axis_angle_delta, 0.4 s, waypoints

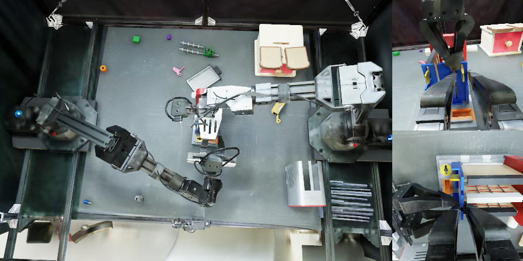R -8 -31 117, -1 1 -100, 100 -6 -1, 4. L -25 -41 100, 100 -7 0, -7 -100 -3, 16. Camera -277 1 1035, 26 2 -97, 4 -100 -1

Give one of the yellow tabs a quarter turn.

right position: -0.1 -0.1 -0.1; rotation: -0.82 -0.08 0.57 0.2; gripper: 0.0
left position: 0.1 0.0 -0.1; rotation: -0.57 -0.08 0.82 0.2; gripper: 0.0
